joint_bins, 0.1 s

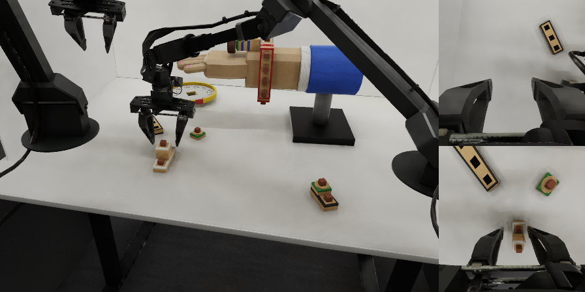R joints 62 56 -35 -1 67 59, 256 212 46, 2 4 -100, 7 -100 -3, 55. L joints 11 -22 36 5 60 0, 279 370 263, 25 14 -96, 17 -98 -10, 46. Camera -451 -73 476, 84 17 -52, 20 -98 0

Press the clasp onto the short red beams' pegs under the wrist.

128 128 128 129 127 127 211 128 128 128 128 128 128 175
